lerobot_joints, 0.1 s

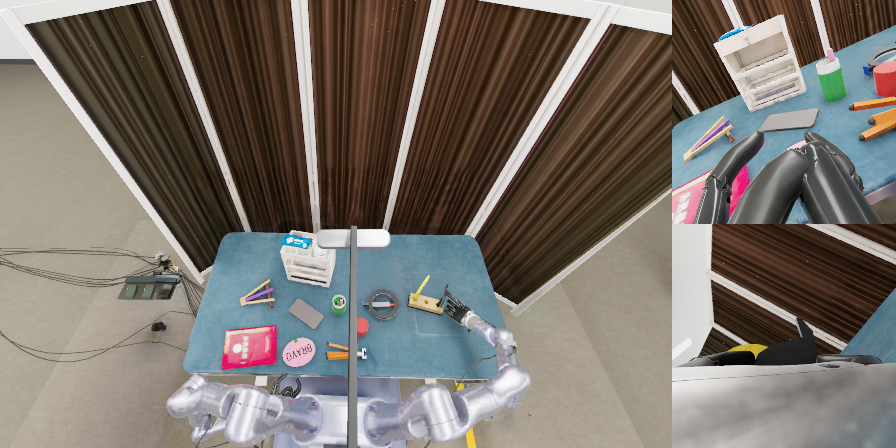R joints 16 -81 54 -40 -21 -36 51, 474 -445 134, 84 44 30, 44 -24 -87, 48, tips -16 93 121, -32 128 144, -31 74 86, -43 74 67, -58 71 57. L joints -12 -96 34 -57 135 97 144, 129 184 148, 98 -18 -5, -19 -91 -36, 32, tips 20 95 118, 44 118 142, 34 77 77, 47 83 63, 62 81 51. Camera -63 18 1289, 62 2 -79, 3 -100 0
{"right_j1.pos": 15.9, "right_j2.pos": -80.9, "right_j3.pos": 53.6, "right_j4.pos": -40.4, "right_j5.pos": -21.1, "right_j6.pos": -36.0, "right_j7.pos": 51.2, "right_grip.pos": 50, "right_thumb_x.pos": -15.9, "right_thumb_y.pos": 92.6, "right_thumb_z.pos": 120.6, "right_index_x.pos": -32.2, "right_index_y.pos": 127.6, "right_index_z.pos": 143.9, "right_middle_x.pos": -31.1, "right_middle_y.pos": 74.1, "right_middle_z.pos": 86.0, "right_ring_x.pos": -42.6, "right_ring_y.pos": 74.4, "right_ring_z.pos": 67.1, "right_little_x.pos": -58.5, "right_little_y.pos": 71.3, "right_little_z.pos": 57.2, "left_j1.pos": -12.3, "left_j2.pos": -96.1, "left_j3.pos": 33.7, "left_j4.pos": -57.2, "left_j5.pos": 135.1, "left_j6.pos": 97.4, "left_j7.pos": 143.6, "left_grip.pos": 34, "left_thumb_x.pos": 20.2, "left_thumb_y.pos": 94.9, "left_thumb_z.pos": 118.4, "left_index_x.pos": 44.4, "left_index_y.pos": 117.7, "left_index_z.pos": 142.2, "left_middle_x.pos": 33.7, "left_middle_y.pos": 76.9, "left_middle_z.pos": 77.0, "left_ring_x.pos": 46.7, "left_ring_y.pos": 83.4, "left_ring_z.pos": 62.7, "left_little_x.pos": 61.5, "left_little_y.pos": 80.9, "left_little_z.pos": 51.3}

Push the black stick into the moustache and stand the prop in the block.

{"right_j1.pos": 16.0, "right_j2.pos": -80.9, "right_j3.pos": 53.6, "right_j4.pos": -40.3, "right_j5.pos": -21.1, "right_j6.pos": -36.0, "right_j7.pos": 51.2, "right_grip.pos": 0, "right_thumb_x.pos": -15.9, "right_thumb_y.pos": 92.6, "right_thumb_z.pos": 120.7, "right_index_x.pos": -32.2, "right_index_y.pos": 126.7, "right_index_z.pos": 143.8, "right_middle_x.pos": -31.1, "right_middle_y.pos": 74.1, "right_middle_z.pos": 86.0, "right_ring_x.pos": -42.6, "right_ring_y.pos": 74.4, "right_ring_z.pos": 67.1, "right_little_x.pos": -58.5, "right_little_y.pos": 71.3, "right_little_z.pos": 57.2, "left_j1.pos": -12.3, "left_j2.pos": -96.1, "left_j3.pos": 33.7, "left_j4.pos": -57.2, "left_j5.pos": 135.1, "left_j6.pos": 97.4, "left_j7.pos": 143.6, "left_grip.pos": 38, "left_thumb_x.pos": 20.2, "left_thumb_y.pos": 95.0, "left_thumb_z.pos": 118.2, "left_index_x.pos": 44.4, "left_index_y.pos": 117.2, "left_index_z.pos": 142.0, "left_middle_x.pos": 33.7, "left_middle_y.pos": 76.9, "left_middle_z.pos": 77.0, "left_ring_x.pos": 46.7, "left_ring_y.pos": 83.4, "left_ring_z.pos": 62.6, "left_little_x.pos": 61.5, "left_little_y.pos": 80.9, "left_little_z.pos": 51.3}
